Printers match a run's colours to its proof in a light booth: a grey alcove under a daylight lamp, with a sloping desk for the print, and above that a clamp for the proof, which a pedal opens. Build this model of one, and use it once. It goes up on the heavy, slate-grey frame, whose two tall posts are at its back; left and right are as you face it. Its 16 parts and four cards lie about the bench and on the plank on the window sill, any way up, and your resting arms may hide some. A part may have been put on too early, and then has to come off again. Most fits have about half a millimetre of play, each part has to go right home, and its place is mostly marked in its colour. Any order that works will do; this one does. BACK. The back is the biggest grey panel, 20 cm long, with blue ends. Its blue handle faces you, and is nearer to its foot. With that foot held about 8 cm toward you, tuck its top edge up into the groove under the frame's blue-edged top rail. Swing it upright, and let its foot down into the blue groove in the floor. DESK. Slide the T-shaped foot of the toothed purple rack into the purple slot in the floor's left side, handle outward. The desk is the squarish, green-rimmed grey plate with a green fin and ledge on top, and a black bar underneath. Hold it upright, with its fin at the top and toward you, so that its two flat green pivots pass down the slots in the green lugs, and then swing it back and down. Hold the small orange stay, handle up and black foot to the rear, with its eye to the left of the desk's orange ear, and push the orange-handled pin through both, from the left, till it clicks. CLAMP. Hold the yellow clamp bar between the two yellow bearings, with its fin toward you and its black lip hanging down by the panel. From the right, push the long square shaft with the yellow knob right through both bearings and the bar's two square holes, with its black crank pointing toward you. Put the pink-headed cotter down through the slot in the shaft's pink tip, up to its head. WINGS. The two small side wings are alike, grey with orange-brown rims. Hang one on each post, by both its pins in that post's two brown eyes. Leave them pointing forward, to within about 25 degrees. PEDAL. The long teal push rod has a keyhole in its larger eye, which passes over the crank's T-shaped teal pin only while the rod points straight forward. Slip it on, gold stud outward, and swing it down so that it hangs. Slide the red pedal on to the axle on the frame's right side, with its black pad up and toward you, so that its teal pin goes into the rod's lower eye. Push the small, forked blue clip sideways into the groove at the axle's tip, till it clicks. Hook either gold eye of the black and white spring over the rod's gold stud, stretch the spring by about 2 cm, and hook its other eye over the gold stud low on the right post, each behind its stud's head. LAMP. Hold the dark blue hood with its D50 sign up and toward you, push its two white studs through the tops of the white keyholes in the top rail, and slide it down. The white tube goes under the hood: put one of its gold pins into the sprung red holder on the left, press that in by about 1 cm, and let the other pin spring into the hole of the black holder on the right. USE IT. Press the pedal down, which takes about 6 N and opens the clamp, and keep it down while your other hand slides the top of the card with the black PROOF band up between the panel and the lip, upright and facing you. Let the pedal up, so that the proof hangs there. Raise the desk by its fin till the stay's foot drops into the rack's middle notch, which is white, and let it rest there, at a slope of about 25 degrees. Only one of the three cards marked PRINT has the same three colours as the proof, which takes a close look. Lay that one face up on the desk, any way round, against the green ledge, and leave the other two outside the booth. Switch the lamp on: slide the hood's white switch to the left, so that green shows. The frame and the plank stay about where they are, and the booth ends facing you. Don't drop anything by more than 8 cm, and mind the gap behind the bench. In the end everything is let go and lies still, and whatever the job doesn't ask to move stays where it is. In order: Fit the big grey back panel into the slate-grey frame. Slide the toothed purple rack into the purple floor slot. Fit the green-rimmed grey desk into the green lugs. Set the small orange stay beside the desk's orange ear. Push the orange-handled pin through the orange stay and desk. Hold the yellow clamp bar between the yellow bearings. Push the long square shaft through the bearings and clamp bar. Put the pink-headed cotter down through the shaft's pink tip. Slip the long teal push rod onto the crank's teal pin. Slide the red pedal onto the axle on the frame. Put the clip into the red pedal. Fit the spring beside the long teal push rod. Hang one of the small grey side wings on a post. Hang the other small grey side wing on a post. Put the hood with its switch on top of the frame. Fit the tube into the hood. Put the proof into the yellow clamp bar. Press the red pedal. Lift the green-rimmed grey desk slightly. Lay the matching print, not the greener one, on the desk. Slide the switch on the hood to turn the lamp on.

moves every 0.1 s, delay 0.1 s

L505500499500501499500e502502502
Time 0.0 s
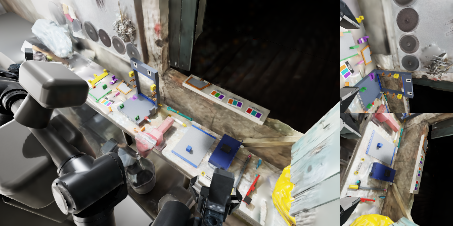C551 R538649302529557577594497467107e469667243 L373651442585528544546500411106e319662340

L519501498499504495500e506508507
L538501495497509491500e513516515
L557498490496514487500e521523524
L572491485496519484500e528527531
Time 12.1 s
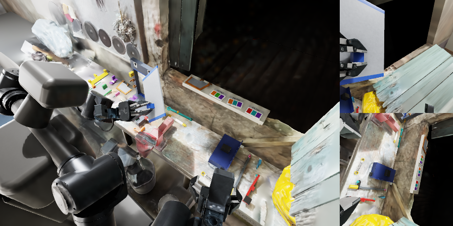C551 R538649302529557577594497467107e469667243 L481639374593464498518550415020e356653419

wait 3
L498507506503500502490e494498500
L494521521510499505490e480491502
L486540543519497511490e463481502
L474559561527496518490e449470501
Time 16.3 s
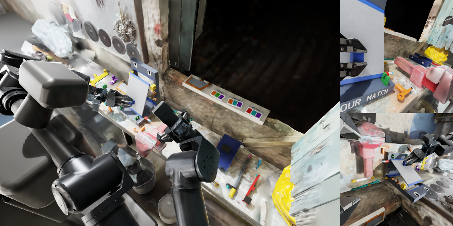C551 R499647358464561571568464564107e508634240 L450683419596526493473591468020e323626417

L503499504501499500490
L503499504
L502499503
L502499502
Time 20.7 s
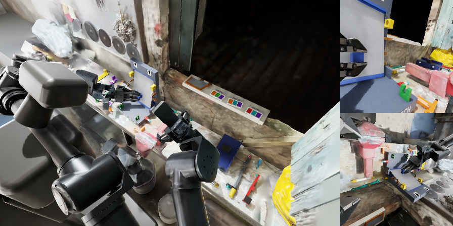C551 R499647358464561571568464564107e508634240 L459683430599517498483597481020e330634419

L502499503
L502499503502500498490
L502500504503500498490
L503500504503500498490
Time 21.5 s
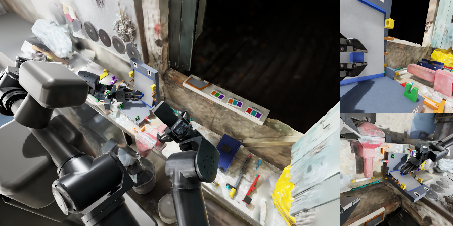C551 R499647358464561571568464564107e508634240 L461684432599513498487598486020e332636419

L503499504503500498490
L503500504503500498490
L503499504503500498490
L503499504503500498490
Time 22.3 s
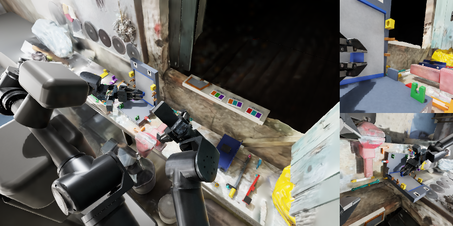C551 R499647358464561571568464564107e508634240 L462684434600508499492599492020e334638420

L503501504503500498490
L503500505503500498490
L502499503
L502499504502500498490
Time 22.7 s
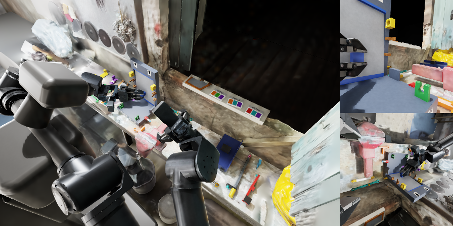C551 R499647358464561571568464564107e508634240 L463684435600505499495600494020e335640420

L503499504503500497490
L503500504504500497490
L503500504504499497490
L503500504503499497490
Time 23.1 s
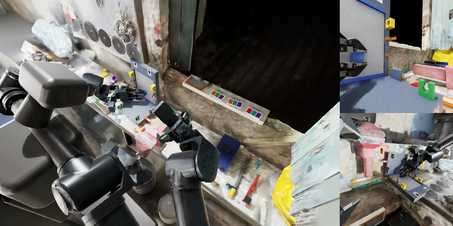C551 R499647358464561571568464564107e508634240 L464684436600502499498600499020e336641420

L501500503
hold
hold
hold
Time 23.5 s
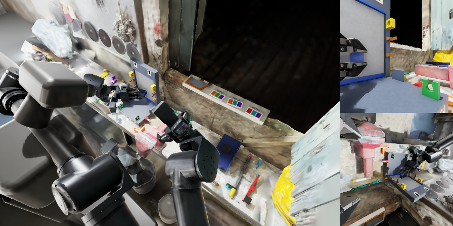C551 R499647358464561571568464564107e508634240 L465684437600500499500600500020e337642420

hold
L500501501501500500490
L500502500
L500503501
L500503500
L500503500
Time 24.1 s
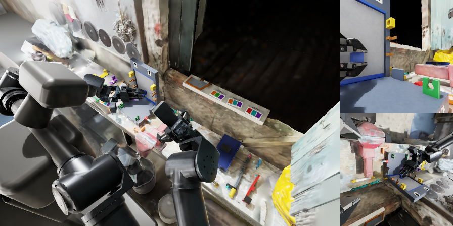C551 R499647358464561571568464564107e508634240 L465684437600499499501600501020e338642420

L500503500
L501503501
L501503501
L501502501
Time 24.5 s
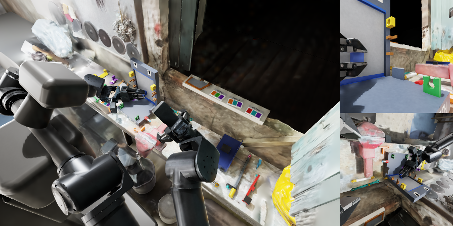C551 R499647358464561571568464564107e508634240 L465685437600499499501600501020e338643420

hold
L501501501
L501501501
L501502501
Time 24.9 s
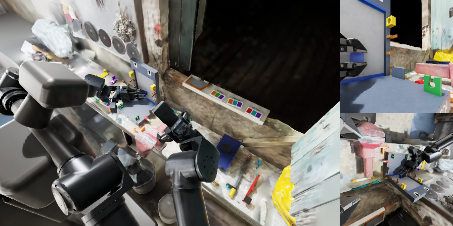C551 R499647358464561571568464564107e508634240 L465685438600499499501600501020e338643420

L501502501
L500502501
L500502500
L500502500
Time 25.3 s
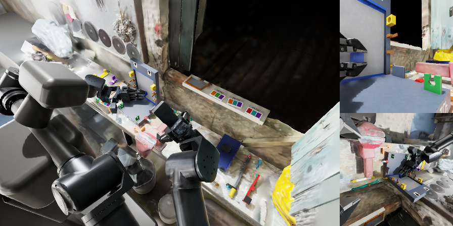C551 R499647358464561571568464564107e508634240 L465686438600499499501600501020e339643420

hold
hold
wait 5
L500501501501501500514
L500501501501501500514
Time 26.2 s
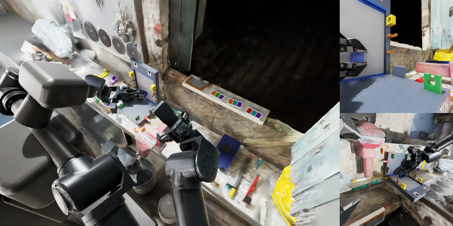C551 R499647358464561571568464564107e508634240 L465686438600499499501600501020e339643420

L500501500500500500512
L501500498
L501500497
hold
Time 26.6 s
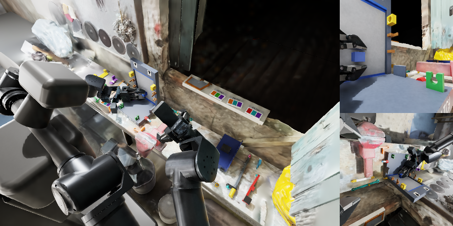C551 R499647358464561571568464564107e508634240 L465686438600499499501600502032e339643420

hold
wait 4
L488500501e491494499
L466499501e477484497
L459500501e473480496
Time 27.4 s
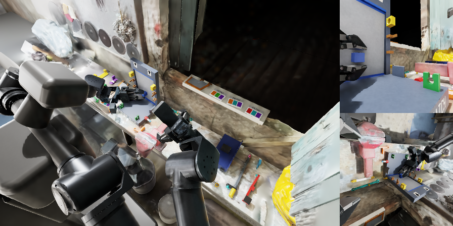C551 R499647358464561571568464564107e508634240 L462686438600498498502600501032e337642420

L477501501e484488497
L494500499
hold
hold
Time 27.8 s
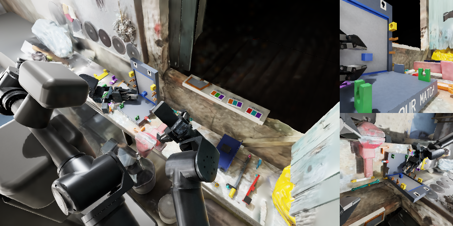C551 R499647358464561571568464564107e508634240 L454686437600499499501600501032e331637418

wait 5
L494486492500499500491
L487473484500499500491
L484467478499500500493
L484468478
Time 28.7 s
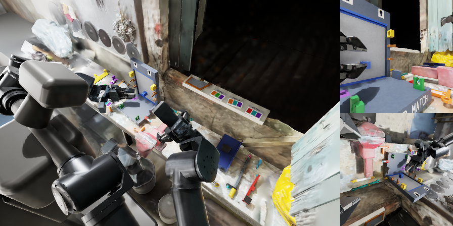C551 R499647358464561571568464564107e508634240 L451679434600499500501600502025e326632418

L484467477
L484467478
L490481486
L497494495
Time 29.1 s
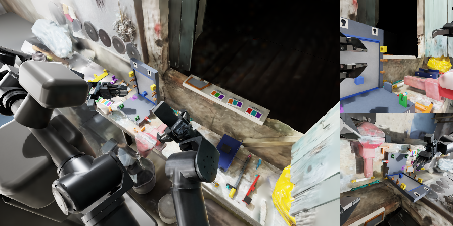C551 R499647358464561571568464564107e508634240 L445667426600499500501600501024e319620415

hold
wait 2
L500502501501501501500e500500500
L501505501504504505500e501499501
L502510503508506510500e501498502
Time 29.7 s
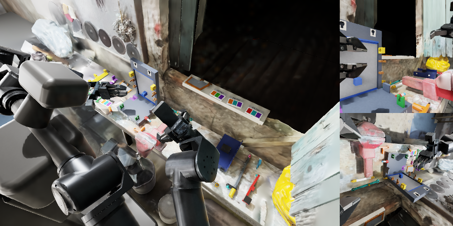C551 R499647358464561571568464564107e508634240 L444667424600501498499600502024e318619415

L501513508512508514500e502497502
L497518514516509518500e503496503
L491522525520509522500e503495503
L483524536523508525500e503494504
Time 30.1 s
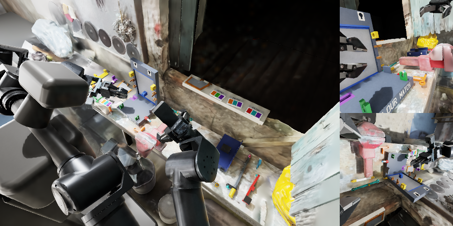C551 R499647358464561571568464564107e508634240 L443676427595527488476595521024e319618416

L474523549526505528500e503493503
L465519561527502529500e502493503
L457512571527499530500e502493503
L450503577527496529500e502493503
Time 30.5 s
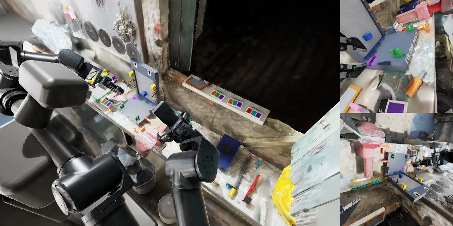C551 R499647358464561571568464564107e508634240 L429687446573568498443562553024e320615417

L449492575526495527500e502493502
L449486569523494524500e502494502
L455481559519494519500e501495502
L465482544514494514500e501496501
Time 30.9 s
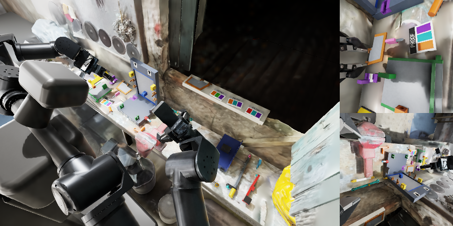C551 R499647358464561571568464564107e508634240 L407686474541586530423515563024e320613418

L479487527508496508500e501498501
L492493511503498503500e501499501
L498497504
hold
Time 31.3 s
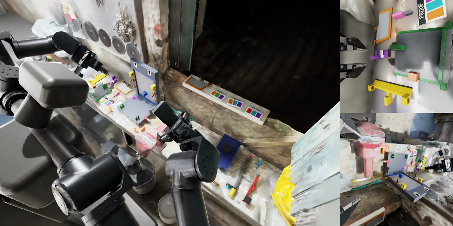C551 R499647358464561571568464564107e508634240 L399682483530587540420500560024e321612418

hold
hold
L505511507e506506505
L512532516e517517511
L514539515e520520512
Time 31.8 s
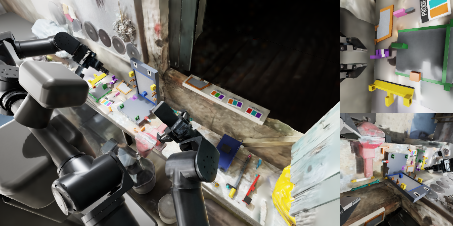C551 R499647358464561571568464564107e508634240 L401684486530586541420500559024e322613419

L507525505e511512506
L501508501
hold
hold
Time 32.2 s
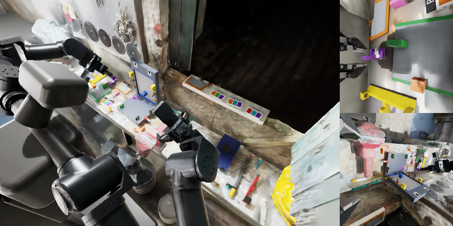C551 R499647358464561571568464564107e508634240 L403693489530587540420500559024e327618422

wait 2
L501503501
L502505502
L503507503
L502507502
L501507501
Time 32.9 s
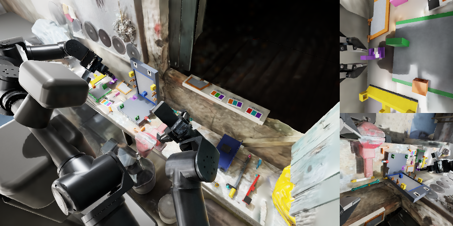C551 R499647358464561571568464564107e508634240 L404694490530586540420500559024e328619423

L501506502
L501505502
L501504500
L501504500
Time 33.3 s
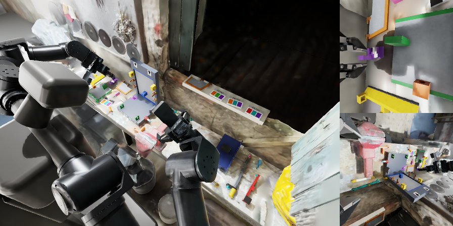C551 R499647358464561571568464564107e508634240 L405696491530586540420500559024e329620423

L501504501
L501504501
L500504501
L500505501
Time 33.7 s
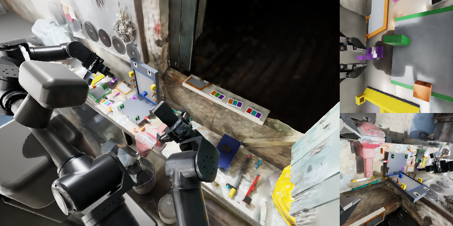C551 R499647359464561571568464564107e508634240 L405697491530586540420500559024e329620423

L501505501
L501505500499500500500
L501504500
L500503500
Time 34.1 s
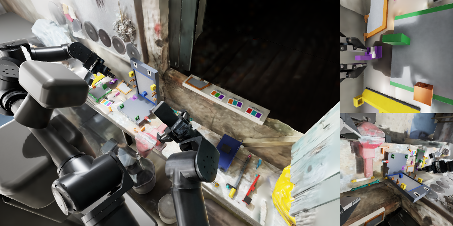C551 R499647359464561571568464564107e508634240 L405698492530587540420501559024e330621424

L500503500
L500503500
L500503500499500500476
L500503500499500500476
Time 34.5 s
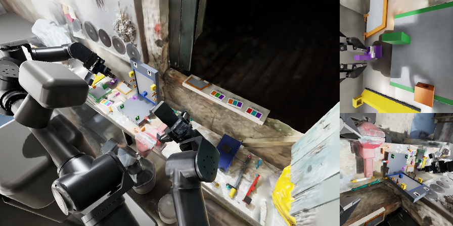C551 R499647359464561571568464564107e508634240 L406699492530587540419501559019e331621424

L500502500500500500486
L500502500500500501491
L499502499500500501491
L499501499500500500491
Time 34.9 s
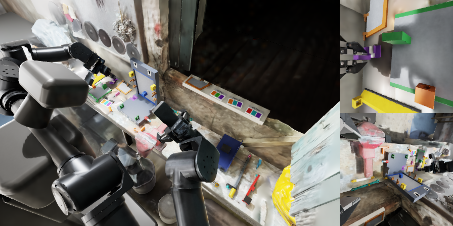C551 R499647359464561571568464564107e508634240 L406699493530587540419501559010e331621424

hold
L499502498
L499502499
L499501499
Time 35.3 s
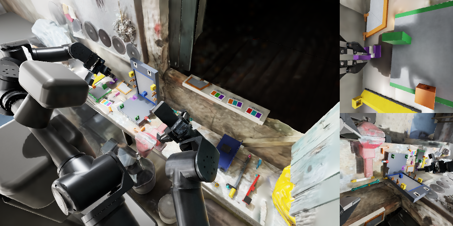C551 R499647359464561571568464564107e508634240 L406699493531587540419501559010e331621424

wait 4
L500492500
L500482500
L502465502
L504450506
L504463507502500498491
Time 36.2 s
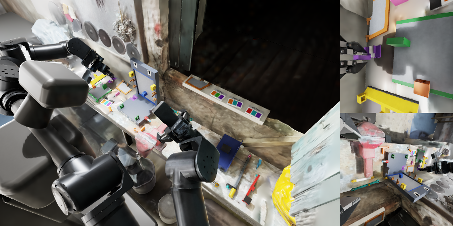C551 R499647359464561571568464564107e508634240 L405693491529588538420501559010e330619424

L504482507502500498491
L503494503
L502494503
L502494504
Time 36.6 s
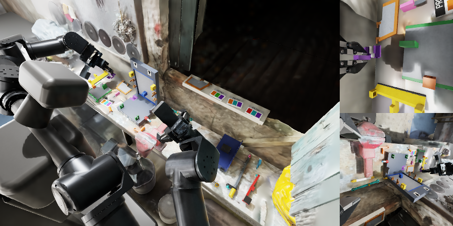C551 R499647359464561571568464564107e508634240 L405687491530587538420501560010e330618424

L503494504
L502496503
L501498501
hold
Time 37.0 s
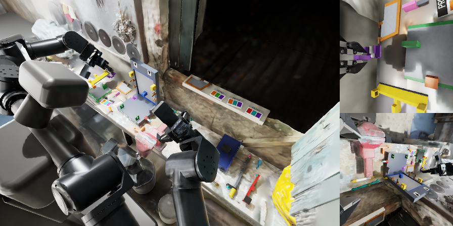C551 R499647359464561571568464564107e508634240 L405686492530587539420501560010e330617424

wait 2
L505499495501501500491e499500499
L515499482504505502491e498501499
L525498465506509505491e498502499
L530498452508511506491e498503499
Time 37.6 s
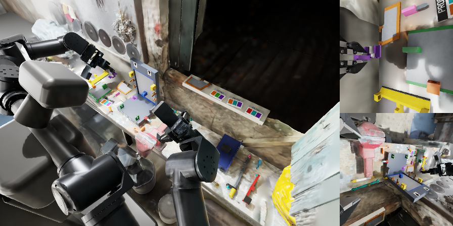C551 R499647359464561571568464564107e508634240 L409685488530586542422497563010e329618424

L531495447508512504491e498503498
L525496450506511503491e498503498
L514497466504506502491e498502499
L505500484e499501499
